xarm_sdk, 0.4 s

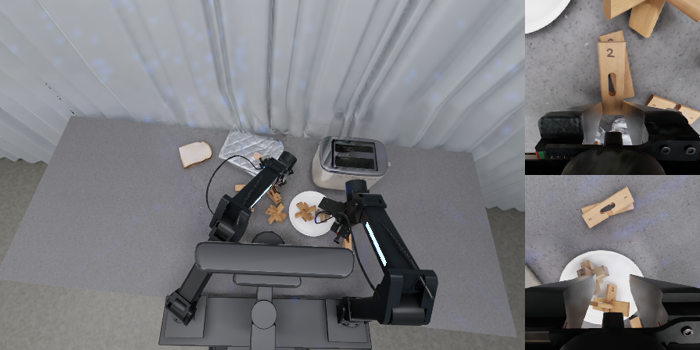R 279 -255 155, 1 1 -100, -85 53 -1, 38. L 466 -13 41, 21 8 -97, -41 91 -1, 27. Camera 73 25 1054, 39 0 -92, 3 -100 1
right.set_servo_cartesian([278.9, -254.9, 155.0, -179.5, 0.7, -122.2])
right.set_gripper_position(386)
left.set_servo_cartesian([466.3, -13.5, 41.1, -179.3, 12.9, -155.6])
left.set_gripper_position(272)

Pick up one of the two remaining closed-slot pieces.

right.set_servo_cartesian([350.4, -198.9, 156.0, -184.7, 4.2, -156.1])
right.set_gripper_position(382)
left.set_servo_cartesian([470.8, 1.1, 55.8, -163.3, 6.8, -143.9])
left.set_gripper_position(156)
